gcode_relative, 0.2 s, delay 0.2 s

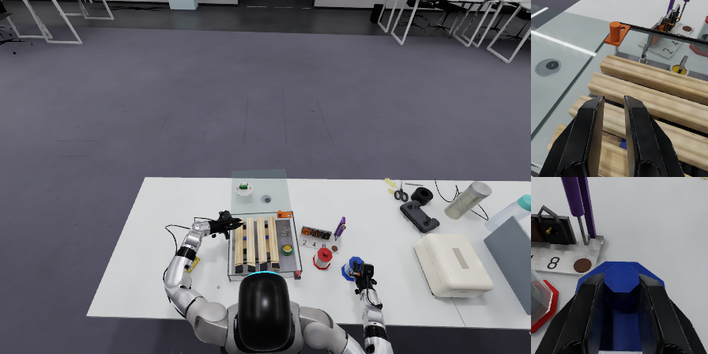R 223 -377 109, 92 -14 -37, -16 -99 -1, 18. L 383 87 162, 37 -85 -38, -91 -41 1, 13. Camera -108 13 1027, 65 -3 -76, -3 -100 2

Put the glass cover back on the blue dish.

T1 G91 G1 X-0.4 Y0.4 Z-0.6 A0.0 B0.0 C0.0 S0.0
T2 G91 G1 X0.0 Y0.0 Z0.0 A0.0 B0.0 C0.0 S11.7
